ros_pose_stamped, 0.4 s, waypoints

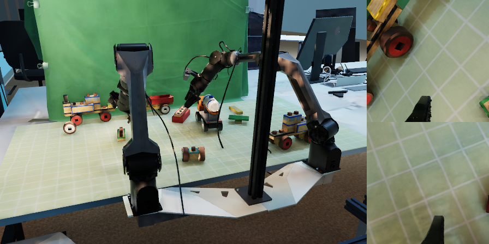R 470 -1 118, 25 51 -82, 93 -36 6, 72. L 476 277 95, 73 2 -68, -54 -59 -60, 78. Camera -689 424 499, 88 -31 -36, -33 -94 0
right_pose: {position: {x: 0.4697, y: -0.0012, z: 0.1184}, orientation: {x: -0.783, y: -0.546, z: -0.260, w: 0.145}}
right_gripper: {position: 0.0719}
left_pose: {position: {x: 0.4764, y: 0.2772, z: 0.0949}, orientation: {x: -0.821, y: 0.410, z: -0.350, w: 0.189}}
left_gripper: {position: 0.0776}

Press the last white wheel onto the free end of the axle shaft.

right_pose: {position: {x: 0.4697, y: -0.0012, z: 0.1183}, orientation: {x: -0.783, y: -0.546, z: -0.260, w: 0.145}}
right_gripper: {position: 0.0717}
left_pose: {position: {x: 0.5289, y: 0.3835, z: 0.1015}, orientation: {x: -0.824, y: 0.216, z: -0.508, w: 0.124}}
left_gripper: {position: 0.0783}
